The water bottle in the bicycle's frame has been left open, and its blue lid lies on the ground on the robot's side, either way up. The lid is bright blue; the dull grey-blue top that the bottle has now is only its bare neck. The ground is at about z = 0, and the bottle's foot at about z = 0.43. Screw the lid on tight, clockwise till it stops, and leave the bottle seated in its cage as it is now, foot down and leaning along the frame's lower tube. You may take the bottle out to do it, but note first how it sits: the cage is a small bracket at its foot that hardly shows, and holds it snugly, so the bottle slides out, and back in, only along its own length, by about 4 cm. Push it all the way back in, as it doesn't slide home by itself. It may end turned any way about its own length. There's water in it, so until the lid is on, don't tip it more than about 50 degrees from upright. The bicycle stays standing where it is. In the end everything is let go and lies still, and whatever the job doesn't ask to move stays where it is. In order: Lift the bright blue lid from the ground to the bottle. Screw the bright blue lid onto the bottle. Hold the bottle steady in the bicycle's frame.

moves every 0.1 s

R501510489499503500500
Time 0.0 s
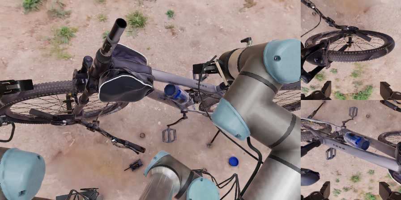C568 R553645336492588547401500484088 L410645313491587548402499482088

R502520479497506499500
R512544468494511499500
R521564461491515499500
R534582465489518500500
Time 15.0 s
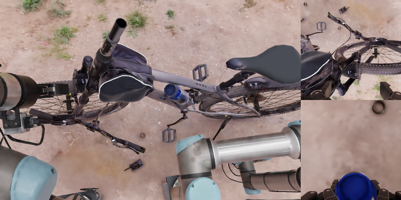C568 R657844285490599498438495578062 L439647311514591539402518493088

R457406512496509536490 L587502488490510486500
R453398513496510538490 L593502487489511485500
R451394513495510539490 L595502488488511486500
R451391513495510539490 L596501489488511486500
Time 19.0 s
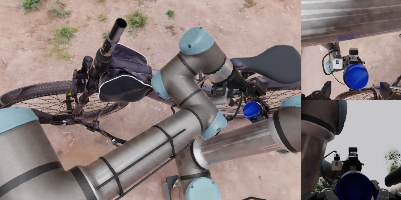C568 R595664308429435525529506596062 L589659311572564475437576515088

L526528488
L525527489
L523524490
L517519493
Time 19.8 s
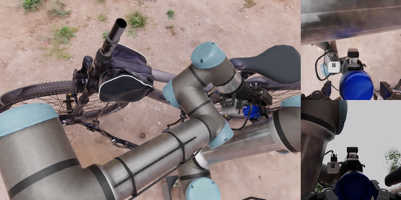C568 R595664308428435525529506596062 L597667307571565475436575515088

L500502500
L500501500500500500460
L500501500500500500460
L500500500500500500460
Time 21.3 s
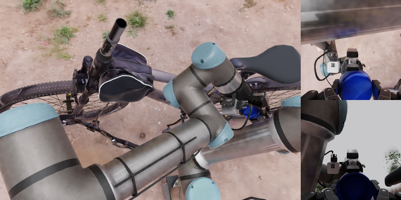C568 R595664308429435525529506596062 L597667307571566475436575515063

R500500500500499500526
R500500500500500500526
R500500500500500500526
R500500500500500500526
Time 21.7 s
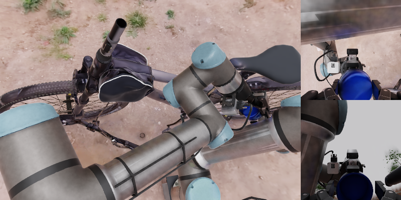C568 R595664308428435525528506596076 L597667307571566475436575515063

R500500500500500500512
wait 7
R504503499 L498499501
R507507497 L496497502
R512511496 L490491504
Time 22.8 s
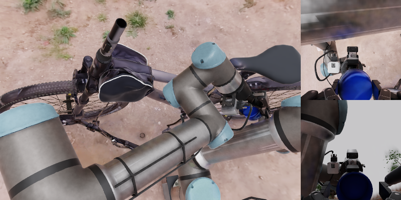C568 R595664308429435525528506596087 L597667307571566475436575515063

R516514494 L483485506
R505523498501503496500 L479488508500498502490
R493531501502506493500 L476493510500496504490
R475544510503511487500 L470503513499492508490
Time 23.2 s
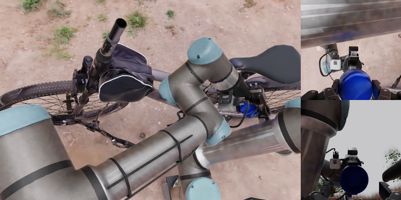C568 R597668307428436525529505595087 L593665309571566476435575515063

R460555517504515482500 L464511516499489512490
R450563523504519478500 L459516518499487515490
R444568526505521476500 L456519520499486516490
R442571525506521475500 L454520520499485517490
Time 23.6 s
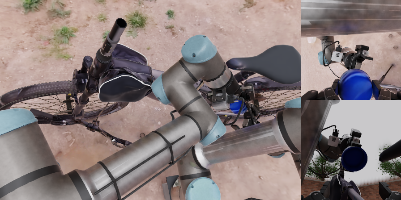C568 R586684312422448535544495590087 L584668313565574482426567507063

R442574524506521475500 L453521520499485517490
R442575522507521475500 L453521520499485517490
R442576520507521475500 L453521520499485517490
R441574522507520474500 L452521520499485517490
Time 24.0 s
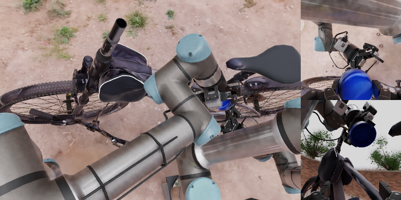C568 R572702317420462546556480580087 L573673318555582489417555496063

R441573524507520474500 L452521521499485517490
R443567535507521472500 L451522522499484518490
R446562546506521471500 L451523523499484518490
R457547548505519474500 L457520520499486516490
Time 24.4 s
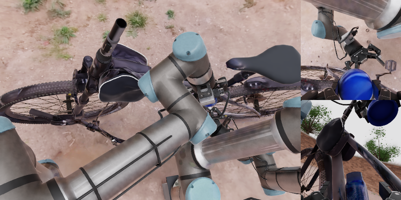C568 R558719325422477558562463569087 L562678323544590495411543485063

R467535548503517477500 L464517517499488514490
R480521535502512484500 L475511512500492509490
R488512523501507490500 L484506508500495506490
R494506513501504494500 L491502505500497503490
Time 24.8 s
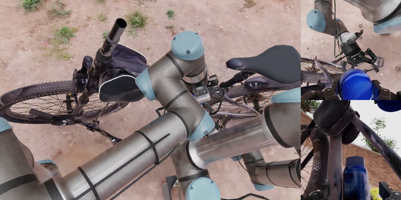C568 R552725335426487567563452561087 L555682326536593497409534478063

R497502506501502497500 L495500503
R499501503 L497499502
L498499501
hold
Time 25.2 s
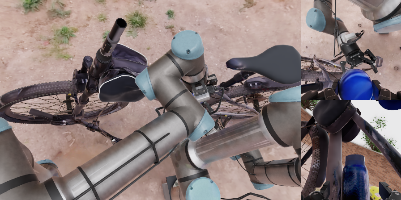C568 R551726336427488567563450560087 L554682327535594497409533477063

hold
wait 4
R496502510
R492504520499500500500
R485507531
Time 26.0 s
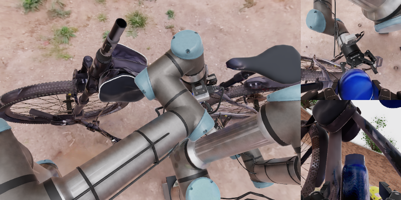C568 R550726338427488567563450560087 L554682327535594497409534477063

R479510539
R476511540
R476512538
R479511532
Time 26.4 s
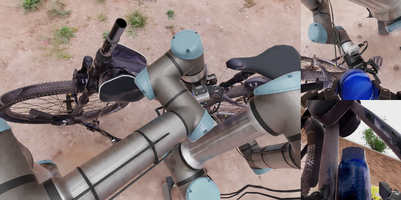C568 R545728347427489568563450560087 L554682327535594498409534477063

R482509526
R487507518
R491505513
R495504508499500500460
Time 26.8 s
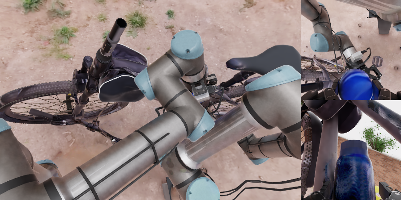C568 R542730352427489568563450560087 L554681327535594498409534477063

R497502505499500500460
R499502502499500500460
R499501501
R500501501500500500460
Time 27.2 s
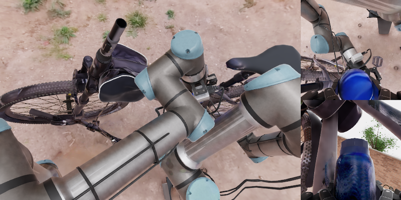C568 R541730352427489568563451560070 L554681327535594497409534477063

R500501501500500500460
R500501500500500500460
R500500500500500500460
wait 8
R497496499
R494492498501499499490
R490485497
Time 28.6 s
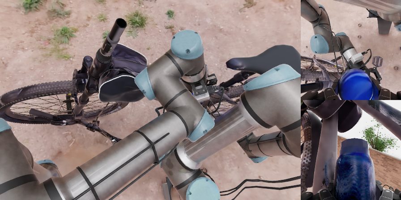C568 R541730352427489568563451560070 L554682327535594497409534477063

R486479497
R485476497
R484474497
R487479496
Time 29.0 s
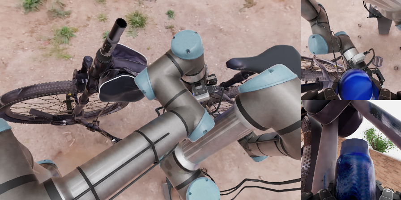C568 R538725352426489567562450560070 L554682327535594497409534477063

R490483496
R494490491
R498494486
R501497476
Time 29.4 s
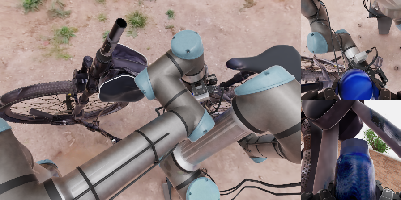C568 R536722350426489567562450560070 L554682327535594497409534477063

R503499469
R504501460501498501490
R504503453502495502490
R514496449500494505490
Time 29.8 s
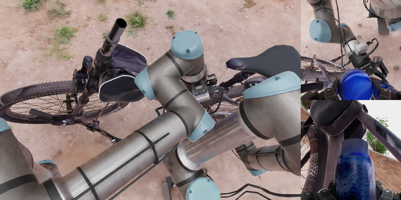C568 R537722341425488566561450561070 L554682327535594497409534477063

R524489447497493508490
R536478453493494510490
R546470459490496512490
R552463469487498512490
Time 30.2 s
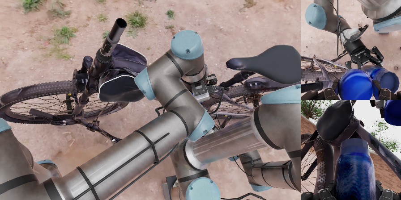C568 R545717330423485563562457566070 L554682327535594497409534477063

R556458477485499512490
R549461486486500510490
R541466493488500508490
R528476497491500505490
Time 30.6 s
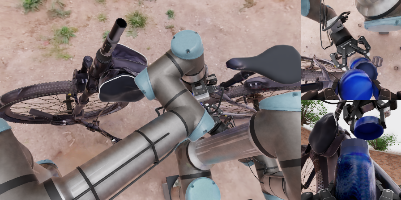C568 R557709326424486564565471570070 L554682327535594497409534477063

R517485499495500503490
R509491500497500502490
R504495500
R502497500
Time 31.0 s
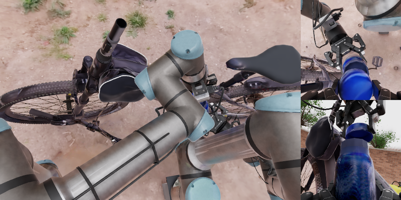C568 R560706326425486564566475571070 L554682327535594497409534477063

hold
hold
hold
hold
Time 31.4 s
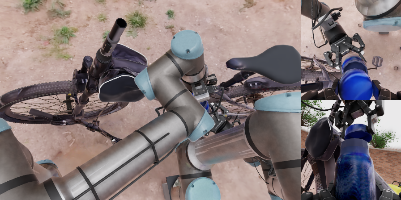C568 R560705326425486564566475571070 L554682327535594497409534477063

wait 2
L502502497
L503504493500501500490
L504506490
L504507489500502501490
L503505491
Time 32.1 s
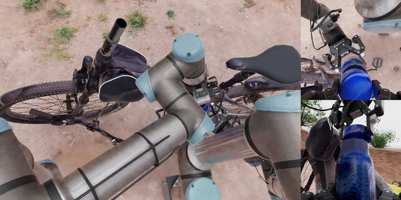C568 R560705326425486564566475571070 L555683325535594497408533477063

L503506493
L503506494
L503505496
L503505497
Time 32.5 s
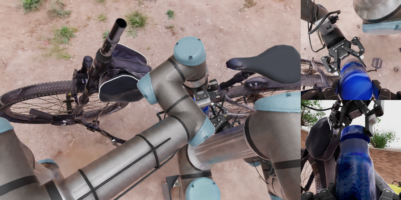C568 R560705326425486564566475571070 L556684323534594497408533478063

L502506498
L502507499
L502507499
L502507500
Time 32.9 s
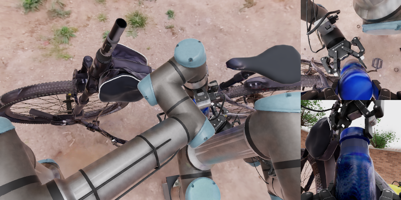C568 R560705326425486564566475571070 L556686323534594497408533478063

L503507500
L502506500
L502506500
L502506500
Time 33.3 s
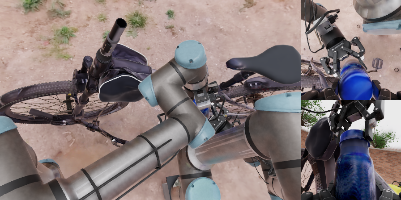C568 R560705326425486565566475571070 L557687323534594497408533478063

L502506500
L502505500
L502505500
L502504500
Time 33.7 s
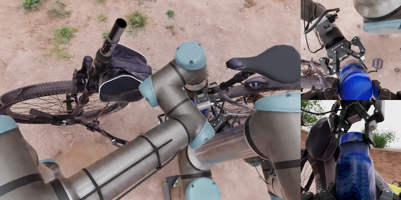C568 R560705326425486565566475571070 L557688323534594497408533478063

L502504500
L502504500
L502504500
L501505500
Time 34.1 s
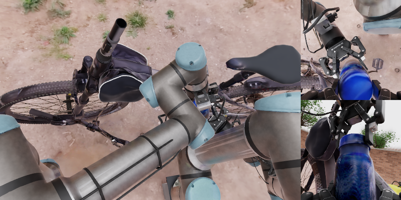C568 R560705326425486565566475571070 L557689323534594497408533478063

L502505500
L502505500
L502504500
L502504500
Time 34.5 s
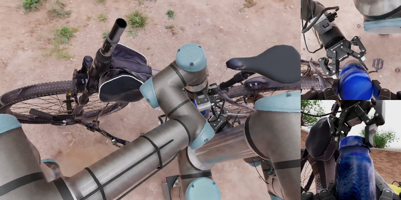C568 R560705326425486565566475571070 L558690323534594497408533478063

L501503500
L501502500
hold
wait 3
L500500500505512499490
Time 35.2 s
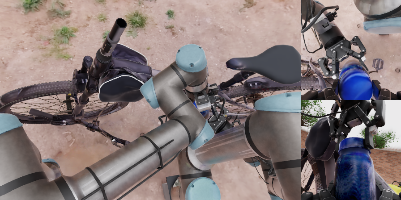C568 R560705326425486565566475571070 L558691323534594497408533479063

L500500500509525499490
L500500500513536499490
L500500500516543499490
L500500500517547499490
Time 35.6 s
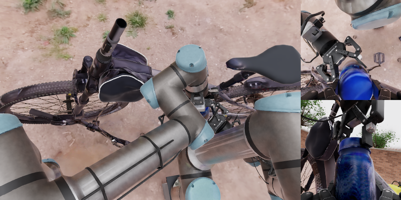C568 R560706326425486565566475571070 L558691323534594497406534506063

L500500500518549498490
L500500500518550498490
L500500500518550498490
L500500500518550498490
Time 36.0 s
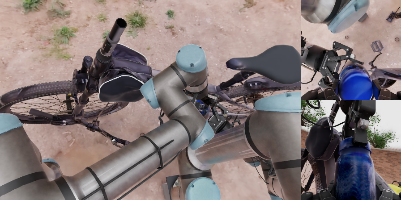C568 R560706326425486565566475571070 L558691323534594497418531548063

L500500500518550498490
L500500500518550498490
L500500500518550498490
L501500500515541499490
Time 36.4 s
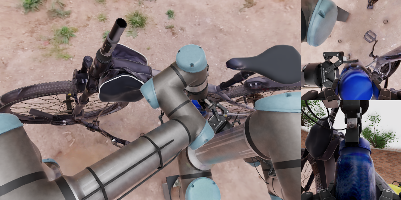C568 R560705326425486564566475571070 L558691323534594497445522581063

L501500500511532499490
L500500500508523499490
L500500499506518500490
L500500499505514500490
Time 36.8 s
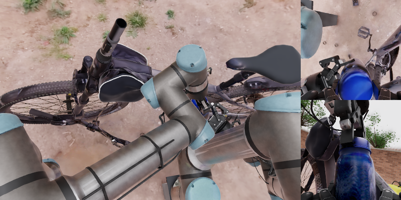C568 R560705326425486564566475571070 L558691323534594497465516592062

L500500499504512500490
L500500499503510500490
L500500499503509500490
L500499499503509500490
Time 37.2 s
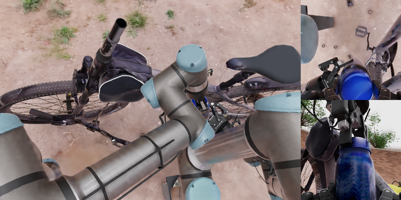C568 R560705326425486564566475571070 L558691323534594497473513595062

L500499499503509500490
L500499499503509500490
L500499499503509500490
L500500499503509499490
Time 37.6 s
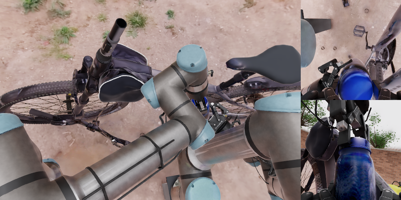C568 R560705326425486564566475571070 L558691323534594497480510598063

L500500500500500500490
L500500500500500500490
hold
hold
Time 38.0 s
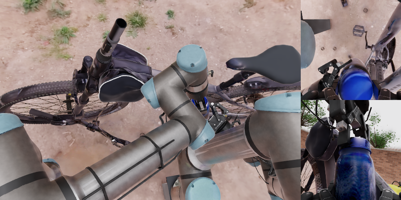C568 R560705326425486564566475571070 L558691323534594497482510598062

L500500500501502500490
L500500500502505500490
L500500500502506500490
L500500500502507500490
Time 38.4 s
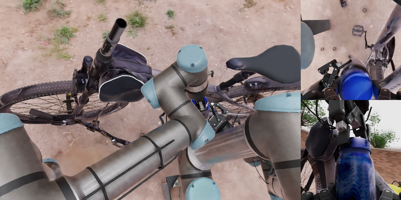C568 R560705326425486565566475571070 L558691323534594497484509598062

L500500500500500500490
L500500500500500500490
hold
L499499500
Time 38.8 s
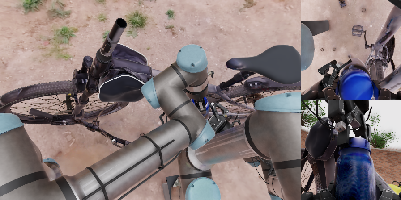C568 R560705326425486565566475571070 L558691323534594497485508599062

L499498500
L499498500
L499498500500500500525
L499498500500500500525
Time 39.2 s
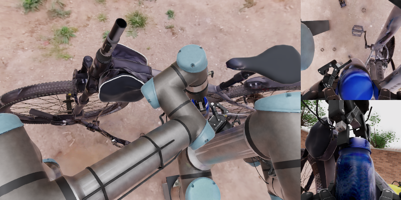C568 R560705326425486564566475571070 L558691323534594497485508598062

L499498500500500500525
L499498500500500500525
L500499500500500500525
L500499501500500500510
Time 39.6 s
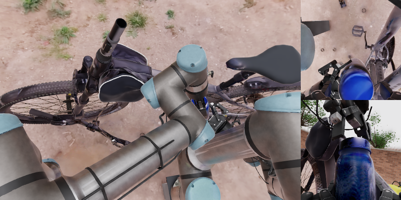C568 R560705326425486564566475571070 L558691323534594497485508598087

hold
hold
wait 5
L498494500
L495487500
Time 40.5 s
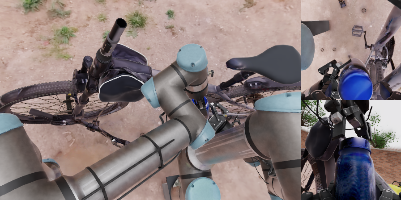C568 R560705326425486564566475571070 L558691323534594497485508598087

R495505499502499499490 L493477501
R491510499505499498490 L491467503
R477520500511498496490 L495468506
R464528500516498494490 L498470509
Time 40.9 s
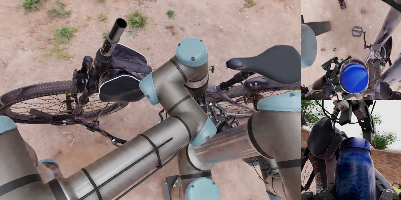C568 R558708326424485563565471571070 L556685324533594497485508598087

R454533506519498492490 L500479508
R448536512521499490490 L501486506
R448535522519500489490 L501492503
R449533530518501488490 L500496501
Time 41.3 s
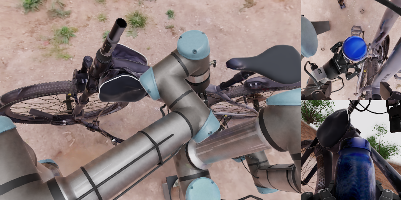C568 R547716328422481560561455565070 L556681326534594497485508598087

R458525536513502490490 L500498500
R466518540509503491490
R476510542505503494490
R483505544503502496490
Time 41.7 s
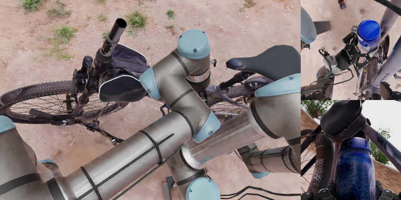C568 R539720336422481560559445559070 L556680326534594497485508598087

R490502540
R494501536
R497502527
R499502520
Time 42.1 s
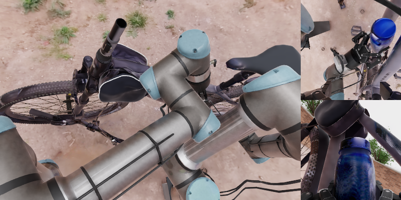C568 R537721346422482560558443558070 L556680326534594497485508598087

R500502513
R500502507
R500501504
hold
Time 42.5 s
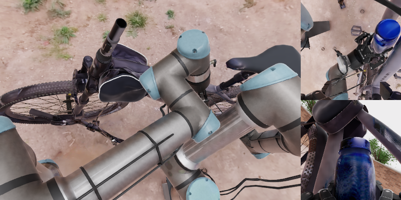C568 R537721349422482560558443558070 L556680326534594497485508598087

hold
hold
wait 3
R502503499
R503505499
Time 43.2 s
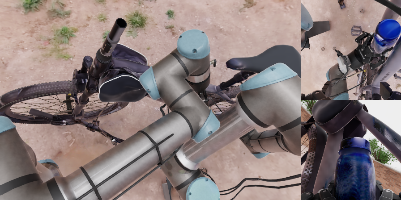C568 R537722349422482560558443558070 L556680326534594497485508598087

R504506499
R504506498
R504505498
R503504498
